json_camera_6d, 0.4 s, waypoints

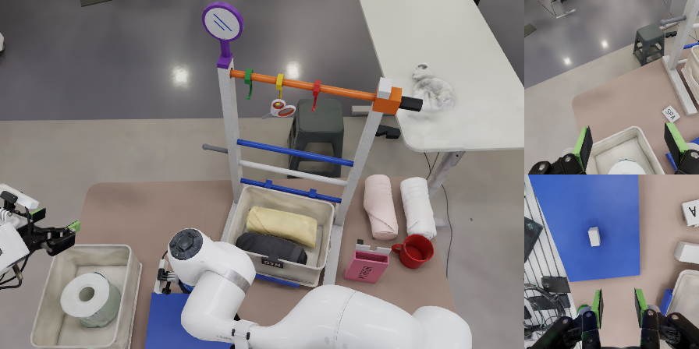R -137 322 1061, 2 55 83, 3 -83 55, 42. L -436 97 871, 26 -28 93, 94 31 -17, 83. Camera 1233, 0 -55 -84
{"right": {"position": [-0.137, 0.322, 1.061], "rotation": [-0.999, -0.017, 0.038, 0.035, -0.834, 0.550], "gripper": 0.042}, "left": {"position": [-0.436, 0.097, 0.871], "rotation": [0.236, -0.911, -0.339, 0.936, 0.306, -0.172], "gripper": 0.083}}

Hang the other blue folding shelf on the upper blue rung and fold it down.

{"right": {"position": [-0.192, 0.377, 1.071], "rotation": [-0.999, 0.043, 0.003, -0.035, -0.833, 0.552], "gripper": 0.042}, "left": {"position": [-0.434, 0.096, 0.871], "rotation": [0.237, -0.910, -0.339, 0.935, 0.309, -0.175], "gripper": 0.083}}
